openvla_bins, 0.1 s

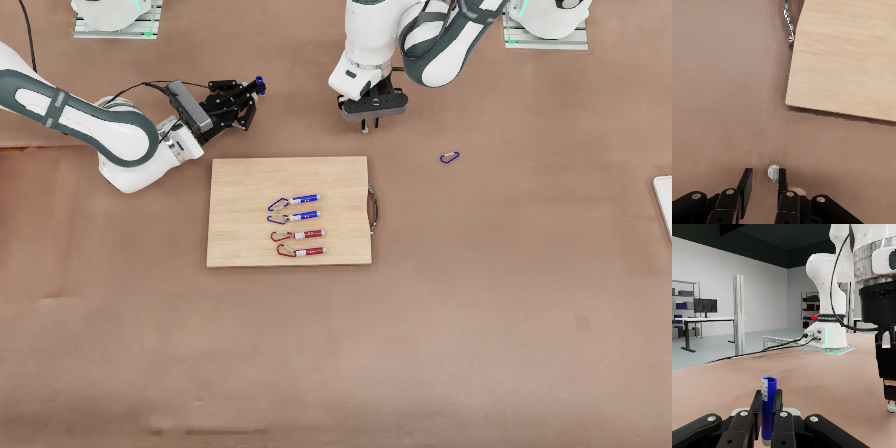R -164 -290 1089, 78 -59 20, 62 75 -24, 13. L 72 -221 1119, 3 43 90, -99 12 -3, 25. Camera 1030, 0 -32 -95

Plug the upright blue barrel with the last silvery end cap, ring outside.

128 128 128 128 128 128 0 128 128 128 128 128 128 73
